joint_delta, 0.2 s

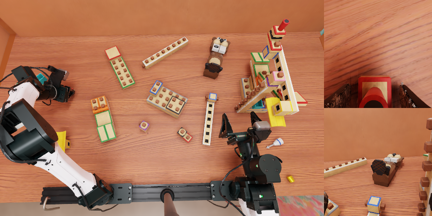R joints 2 1 1 -3 -4 6, 242 -233 189, 100 8 -4, 8 -99 -10, 96. L joints 34 127 89 -34 24 50, 436 456 20, 46 -18 -87, -34 -94 1, 51. Camera 60 34 796, 34 -1 -94, -3 -100 0

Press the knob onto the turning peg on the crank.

L500500500500499500499
